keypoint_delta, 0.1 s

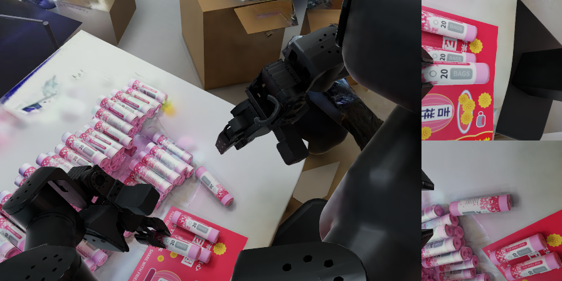R 42 817 496, -47 88 -8, -74 -44 -51, 39. L -105 865 297, 59 77 -23, -37 0 -93, 18. Camera 954, 0 85 53, 100 0 0

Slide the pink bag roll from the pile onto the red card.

R453511492544508501547530499 L495502487492509513482509479
